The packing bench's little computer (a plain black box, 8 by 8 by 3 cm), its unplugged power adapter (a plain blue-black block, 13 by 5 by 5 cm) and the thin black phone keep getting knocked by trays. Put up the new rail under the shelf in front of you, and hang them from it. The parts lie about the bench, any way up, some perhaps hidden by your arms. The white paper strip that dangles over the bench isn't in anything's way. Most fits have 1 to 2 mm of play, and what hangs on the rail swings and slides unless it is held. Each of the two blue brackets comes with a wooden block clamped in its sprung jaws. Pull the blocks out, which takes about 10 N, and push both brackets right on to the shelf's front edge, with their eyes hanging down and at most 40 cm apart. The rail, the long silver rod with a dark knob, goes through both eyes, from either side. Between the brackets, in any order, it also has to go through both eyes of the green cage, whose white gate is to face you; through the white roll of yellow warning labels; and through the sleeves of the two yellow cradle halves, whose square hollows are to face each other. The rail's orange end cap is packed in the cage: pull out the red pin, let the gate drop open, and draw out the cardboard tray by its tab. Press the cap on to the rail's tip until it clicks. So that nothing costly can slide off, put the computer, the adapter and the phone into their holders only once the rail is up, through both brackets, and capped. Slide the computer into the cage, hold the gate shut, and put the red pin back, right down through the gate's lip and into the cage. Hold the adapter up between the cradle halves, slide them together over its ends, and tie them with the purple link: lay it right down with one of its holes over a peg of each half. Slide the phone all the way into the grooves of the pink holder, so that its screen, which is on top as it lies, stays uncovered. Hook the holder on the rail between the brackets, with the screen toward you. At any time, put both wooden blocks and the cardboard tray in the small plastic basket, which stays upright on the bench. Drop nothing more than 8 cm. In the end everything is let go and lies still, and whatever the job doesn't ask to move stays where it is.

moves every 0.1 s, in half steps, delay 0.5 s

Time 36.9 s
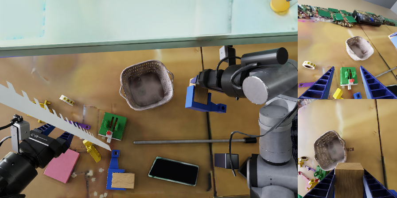C576 R540682308463586535589543488054e580651234 L442669276546546576588464468059e378619167

R467492503501506508490 L542504507495502491500
R464496499501506510490 L542500507496502493500
R453496503503510516490 L562498509494502489500
R443496500503510520490e487522485 L575494511494504487500
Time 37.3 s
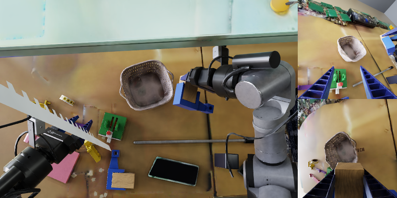C576 R530678309457582538583552483054e578651234 L453672277552544573583453469059e379630173

R468498500502508512490e499510490 L546494506496502493500
R468500498501506510490 L544492506498502494500
R456500502501510516490 L562492509496502493500
R449502498502510518490 L568490509495504491500
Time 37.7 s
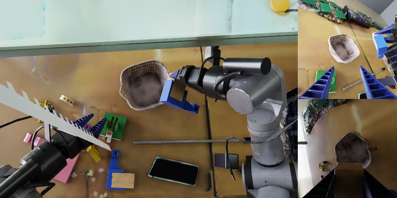C576 R520676310451576542576561478054e578653233 L464673279556544570579446471059e383641179

R470502497501506510490 L546492506498504494500
R487500498 L534496506497502497500
L536498507496500495500
L534496506
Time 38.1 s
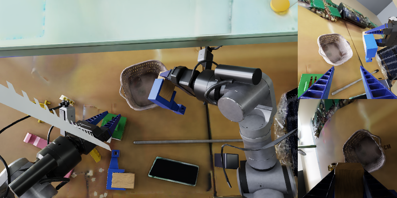C576 R512675310446570547567569474054e575656230 L475672281559543568575440472059e388651187

L527498504497502497500
L522498503
L518500503497500497500
L515500501
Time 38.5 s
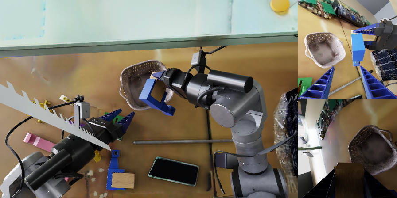C576 R507676310444566549562573472054e572660228 L485670282563542566572437472059e394657194

L511500503
L509500503
L509500503
Re511496501 L509500503499500498500
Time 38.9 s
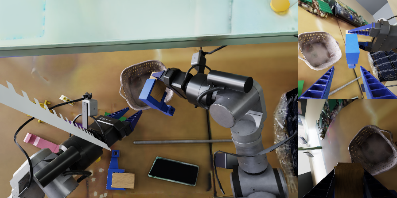C576 R507676310444566549562573472054e572660228 L490669283564541565570434472059e399661198

Re511496501 L509502501
L504502501
hold
hold
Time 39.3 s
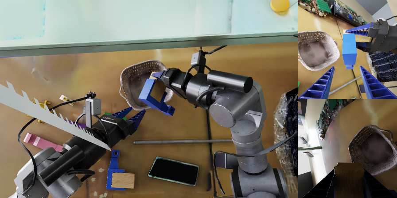C576 R507676310444566549562573472054e572660228 L492669284564541565570434473059e401662199

hold
L523512518
L540524533501498497500
L530520522
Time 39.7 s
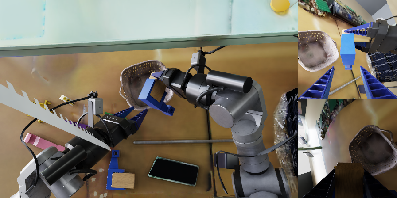C576 R507676310444566549562573472054e573659228 L494669284565541564569433473059e403663200

L520514516
L522512522
L515510514500500500460
L504504505500500500460
L500500500500500500460
L498500501501500502465
